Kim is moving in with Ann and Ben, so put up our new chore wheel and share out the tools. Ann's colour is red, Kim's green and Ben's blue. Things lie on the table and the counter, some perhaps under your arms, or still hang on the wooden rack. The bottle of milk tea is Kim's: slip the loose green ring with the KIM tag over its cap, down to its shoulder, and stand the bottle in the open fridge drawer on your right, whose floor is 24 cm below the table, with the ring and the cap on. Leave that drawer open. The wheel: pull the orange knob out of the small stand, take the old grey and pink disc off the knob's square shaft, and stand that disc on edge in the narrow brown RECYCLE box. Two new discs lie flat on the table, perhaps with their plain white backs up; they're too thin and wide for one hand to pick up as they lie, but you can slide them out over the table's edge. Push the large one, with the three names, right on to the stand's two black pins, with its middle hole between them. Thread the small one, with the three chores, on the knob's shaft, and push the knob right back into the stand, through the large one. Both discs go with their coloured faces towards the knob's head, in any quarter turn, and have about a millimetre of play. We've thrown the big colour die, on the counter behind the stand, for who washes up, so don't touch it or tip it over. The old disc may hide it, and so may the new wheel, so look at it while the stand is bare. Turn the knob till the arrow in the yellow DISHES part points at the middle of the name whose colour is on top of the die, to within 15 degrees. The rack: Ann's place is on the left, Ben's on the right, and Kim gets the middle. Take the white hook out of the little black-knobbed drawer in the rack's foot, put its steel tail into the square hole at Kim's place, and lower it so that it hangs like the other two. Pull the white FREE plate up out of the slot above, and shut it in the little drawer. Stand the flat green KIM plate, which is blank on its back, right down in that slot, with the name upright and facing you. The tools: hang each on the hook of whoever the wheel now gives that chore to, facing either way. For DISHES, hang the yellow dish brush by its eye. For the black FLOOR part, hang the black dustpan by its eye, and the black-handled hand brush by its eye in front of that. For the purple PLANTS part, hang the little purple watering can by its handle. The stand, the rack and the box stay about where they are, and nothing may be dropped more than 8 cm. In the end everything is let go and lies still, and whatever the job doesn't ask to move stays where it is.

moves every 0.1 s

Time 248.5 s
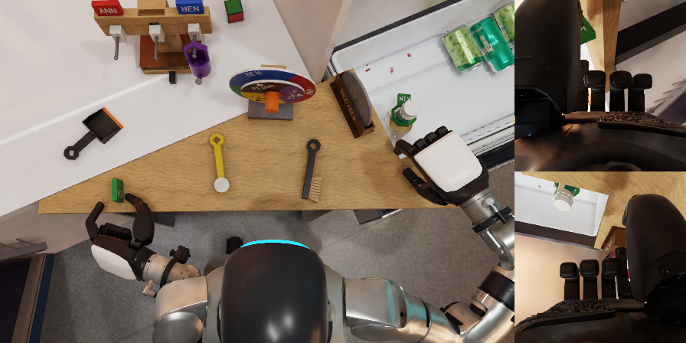C580 R569698293442580515451452572035e582675221 L426713276469515594594515529043e467688194

L506496499
L506496500
L505496501
L505496501
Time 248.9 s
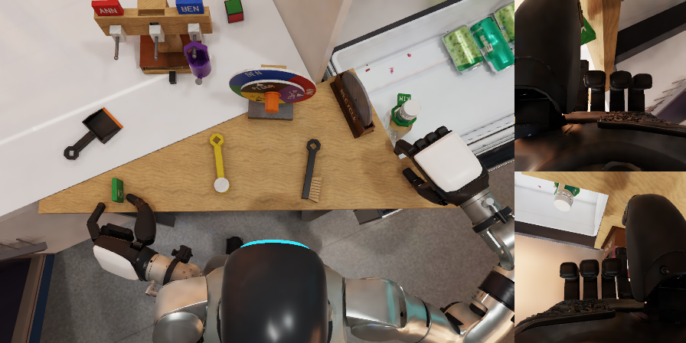C580 R569698293442580515451452572035e582675221 L427713276468514594594516530043e468688194

L504496500
L503497500
L502498500
hold
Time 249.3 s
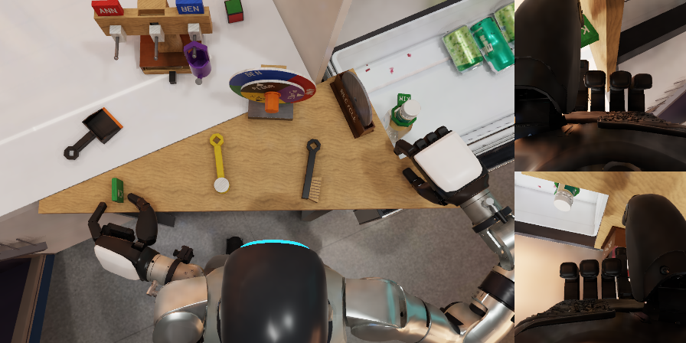C580 R569698293442580515451452572035e582675221 L428712276469514594594516529043e468688194

hold
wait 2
L499502504500499500494
L498503507500499500494
L498504509
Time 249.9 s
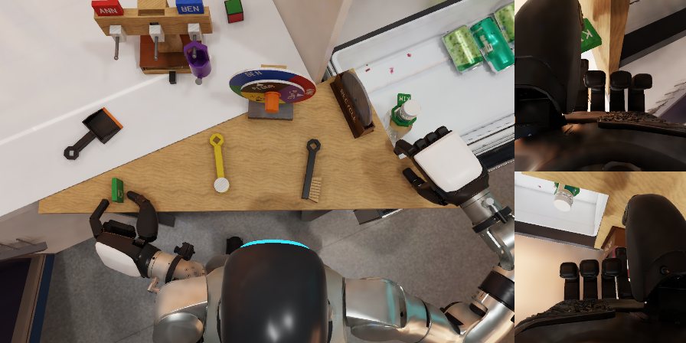C580 R569698293442580515451452572035e582675221 L428712278468513594594515530037e468690195

L497505507499499501494
L497505507499499501493
L496505506
L496504506499498501500
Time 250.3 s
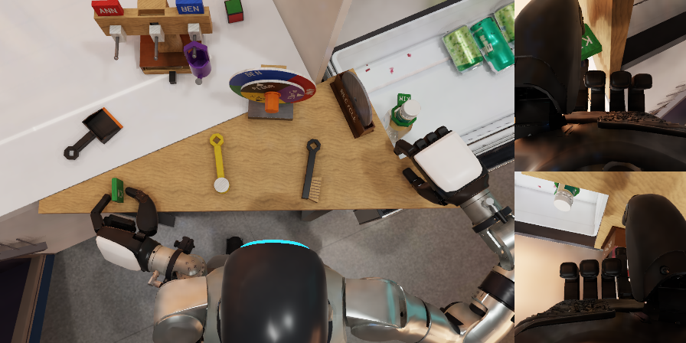C580 R569698293442580515451452572035e582675221 L428714280468513594594516530030e468692197

L497503503
L498502501
hold
hold
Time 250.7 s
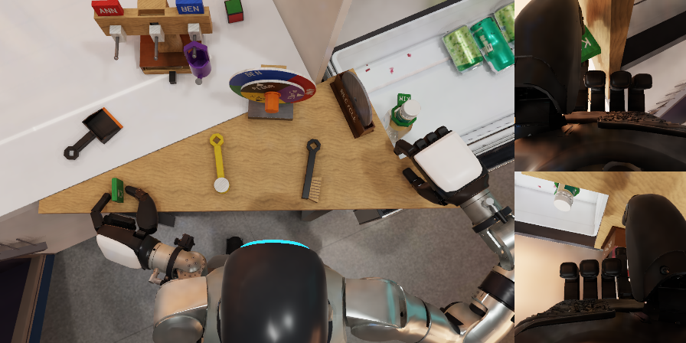C580 R569698293442580515451452572035e582675221 L427714281467514593594516531030e468694199

hold
hold
L499500500500500500472
L499500500500500500472
L500500500500500500493
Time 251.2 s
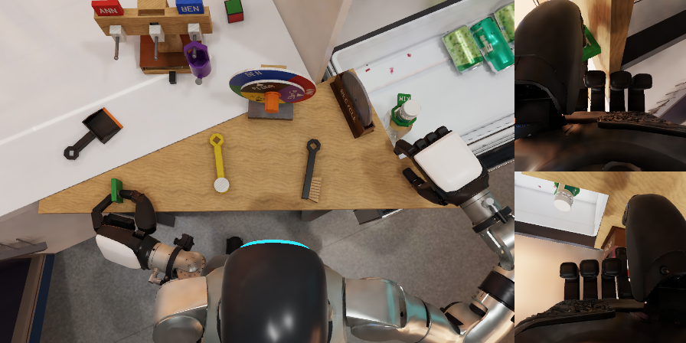C580 R569698293442580515451452572035e582675221 L427714281466514593594517531011e468694199

L500500500500500500493
L500500501500501500493
hold
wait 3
L500489506502502501493
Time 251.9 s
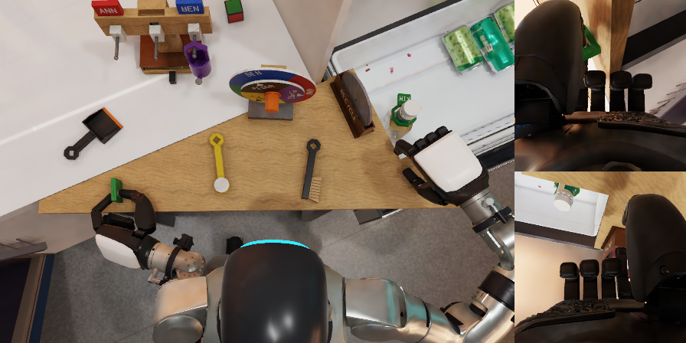C580 R569698293442580515451452572035e582675221 L427714281467514593594517530011e468694199

L499478511504503502493
L501471513508505505493
L503471512510507507493
L505471512512509509493
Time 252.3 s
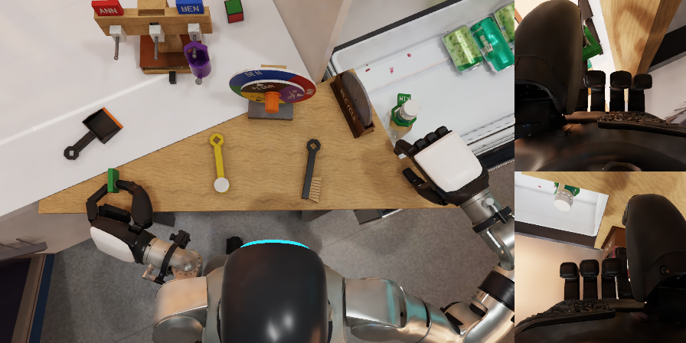C580 R569698293442580515451452572035e582675221 L427706285473504596595520525010e465694199

L506470512513509510493
L506470513513510510493
L507469515512512510494
L508467519512515511494
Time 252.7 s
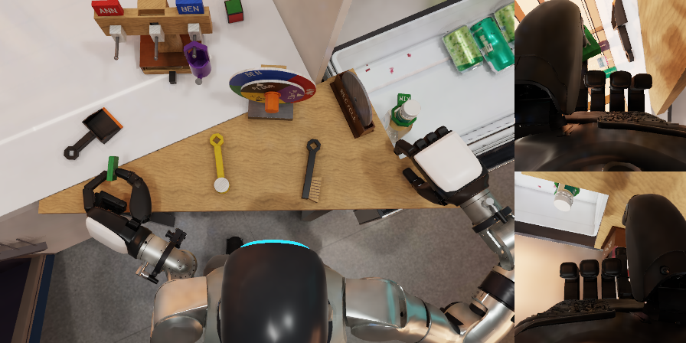C580 R569698293442580515451452572035e582675221 L430696291487489599595527516010e460693199

L509465521512516511494
L510465524511517511494
L510466525510518510494
L510469526508519510494
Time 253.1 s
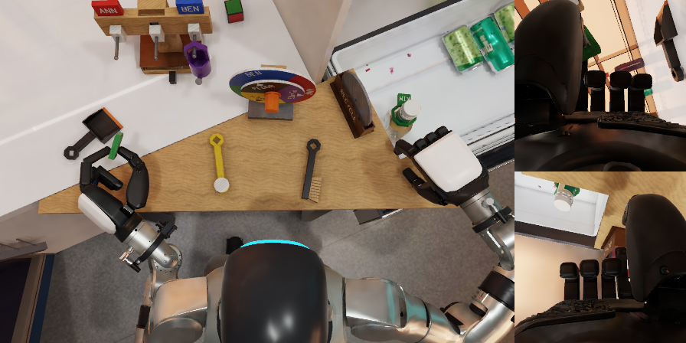C580 R569698293442580515451452572035e582675221 L434686300511478597592539498010e451692203

L509470526508519510494
L508472527506518510494e478500521
L507473528505518511494
L507475528504518511494
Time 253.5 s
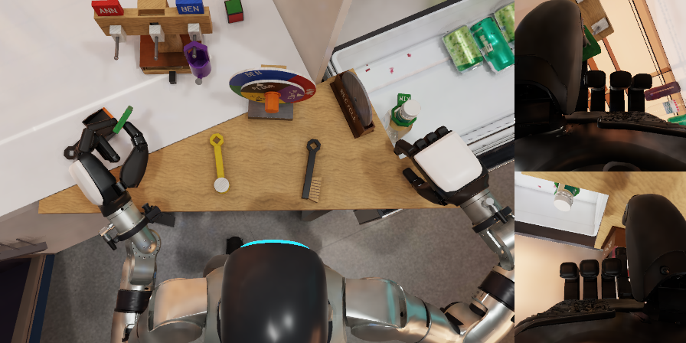C580 R569698293442580515451452572035e582675221 L439678310538476589583551478010e443691210

L507476528503518512494
L505477527502517512494
L505477527502516513494
L503477527501515514494
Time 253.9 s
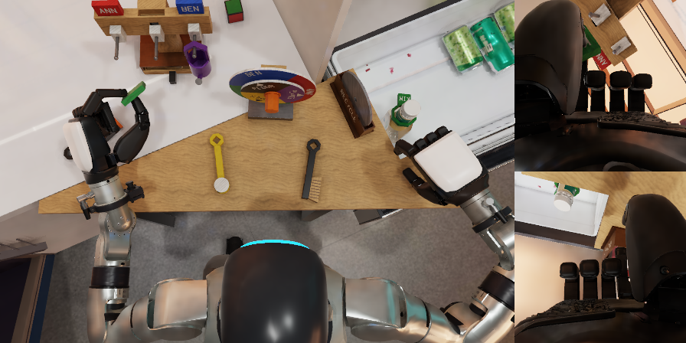C580 R569698293442580515451452572035e582675221 L444672320561485578566563460010e434688221

L503477526501514515494
L502479524499512516494
L502480523499511516494
L502481522498509517494
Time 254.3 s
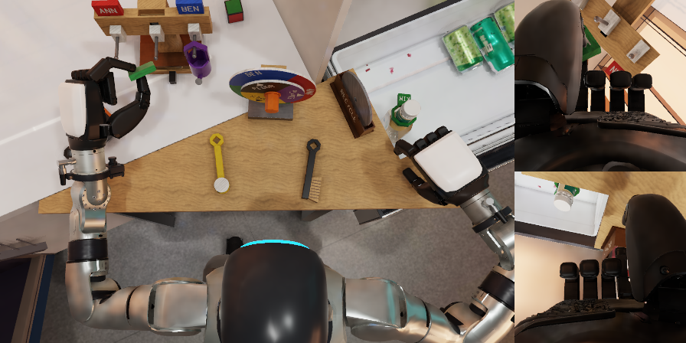C580 R569698293442580515451452572035e582675221 L448669329575503566543574447010e429682232

L500480521498508517494
L500480518497506518494
L499480517496504519494
L499481515496502520494
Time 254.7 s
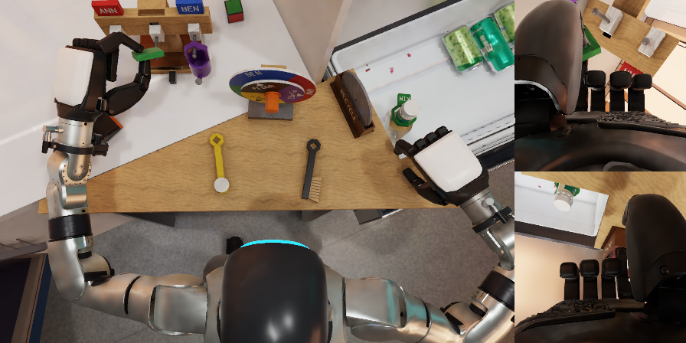C580 R569698293442580515451452572035e582675221 L450666335578527557518577439010e427674242

L499481515496501520494
L497482513495499519494
L496482513494498519494
L496483511494497519494
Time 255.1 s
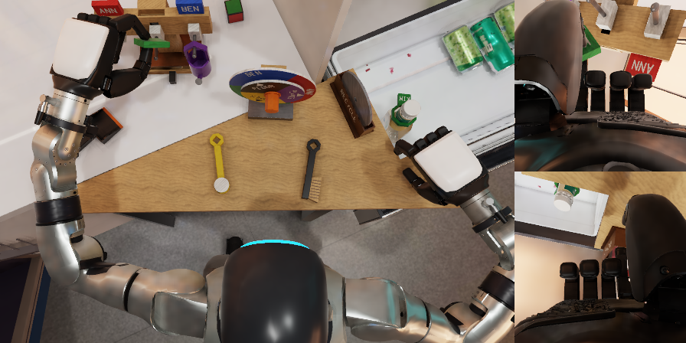C580 R569698293442580515451452572035e582675221 L452663339569552551496573432010e427666249

L496483511495496519494
L495484509494494519494
L494484509494493519494
L494484508494491519494
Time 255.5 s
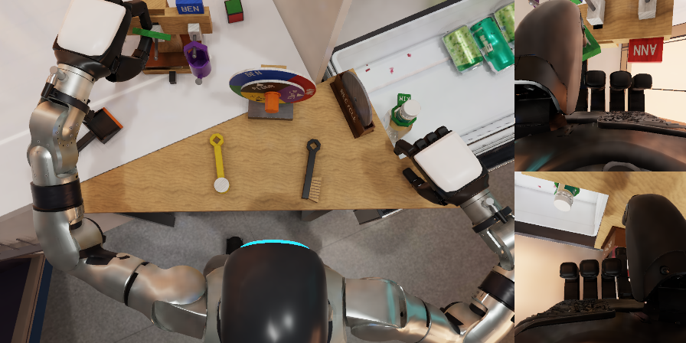C580 R569698293442580515451452572035e582675221 L452661342550572547480563424010e429660255

L496486507494491518494
L498487506494491517494
L498487506494491517494
L497487506494489517494
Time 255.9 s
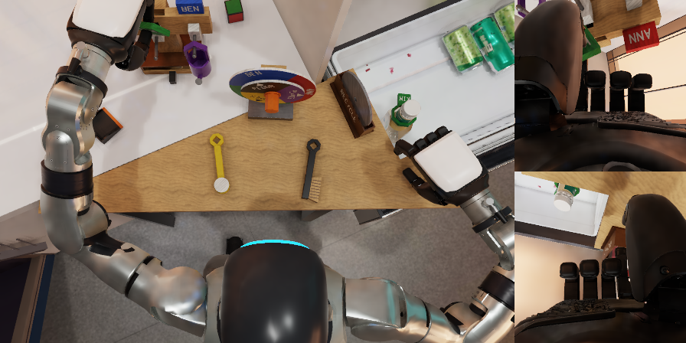C580 R569698293442580515451452572035e582675221 L452660343527587542473549417010e432655261

L497488507493488517494
L495489507493486516494
L496490507493486515494
L494491506493485514494
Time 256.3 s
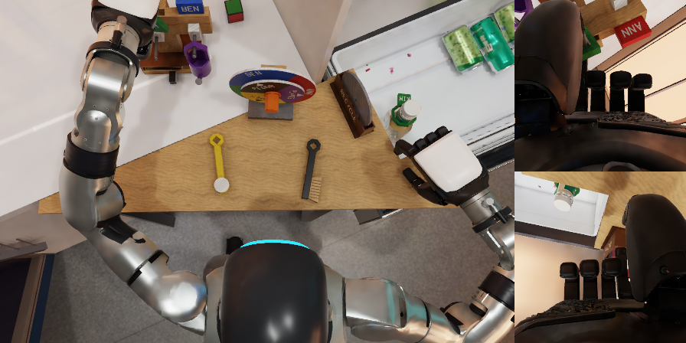C580 R569698293442580515451452572035e582675221 L452659345502594533474533409010e440649269

L495492506493484514494
L495492511495485511494
L495492514497488508494
L494490512499492503494
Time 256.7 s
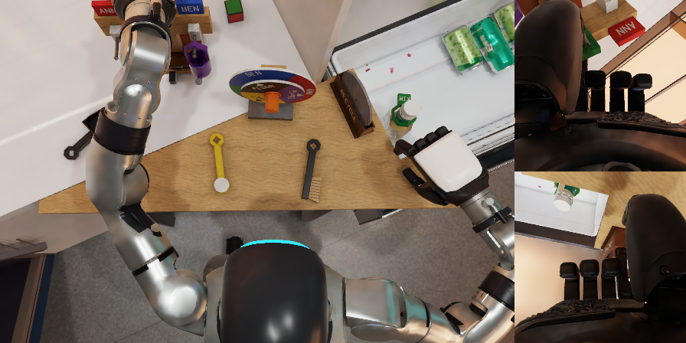C580 R569698293442580515451452572035e582675221 L452660348484596523484521404010e449645275

L494489510501495501494
L497487510503498499494
L500486510504499499494
L501486510504500498494
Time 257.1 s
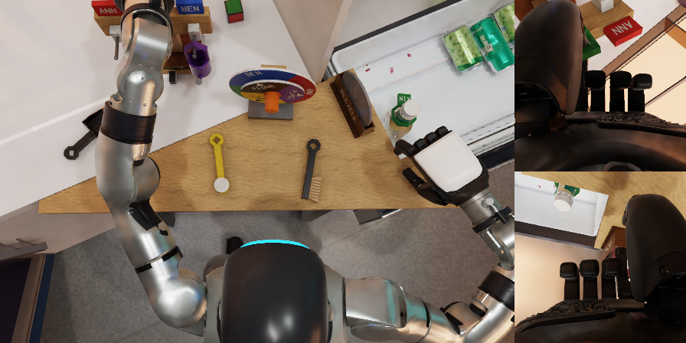C580 R569698293442580515451452572035e582675221 L450661351482596521486518403010e453643276

L502485511504500498494
L502485512505500498494
L501486509505500499494
L502486506505501499494
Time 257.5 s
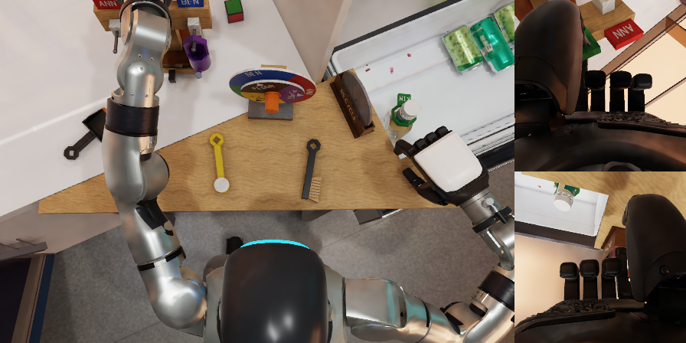C580 R569698293442580515451452572035e582675221 L450661353482596521487519403010e457642277

L503484503505501499494
L503484503504500499494
L504484503504500499494
L502484502505500499494
